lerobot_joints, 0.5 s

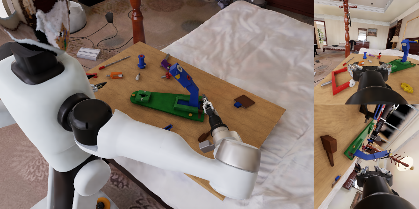R joints -152 -22 75 90 -42 -5 55, 532 -206 254, 60 80 1, -42 30 86, 31. L joints 120 -77 -44 -132 -24 -9 3, 340 286 198, 99 -3 -13, -2 -100 9, 101. Camera -198 -616 1003, 52 49 -70, 69 -72 0
{"right_j1.pos": -151.6, "right_j2.pos": -21.9, "right_j3.pos": 74.7, "right_j4.pos": 90.4, "right_j5.pos": -42.3, "right_j6.pos": -5.0, "right_j7.pos": 55.2, "right_grip.pos": 31, "left_j1.pos": 119.8, "left_j2.pos": -76.5, "left_j3.pos": -44.3, "left_j4.pos": -131.9, "left_j5.pos": -24.2, "left_j6.pos": -9.4, "left_j7.pos": 2.9, "left_grip.pos": 100}

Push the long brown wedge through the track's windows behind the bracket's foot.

{"right_j1.pos": -154.7, "right_j2.pos": -19.1, "right_j3.pos": 71.7, "right_j4.pos": 100.4, "right_j5.pos": -24.6, "right_j6.pos": -8.2, "right_j7.pos": 58.9, "right_grip.pos": 31, "left_j1.pos": 119.8, "left_j2.pos": -76.5, "left_j3.pos": -44.3, "left_j4.pos": -131.9, "left_j5.pos": -24.2, "left_j6.pos": -9.4, "left_j7.pos": 2.9, "left_grip.pos": 100}
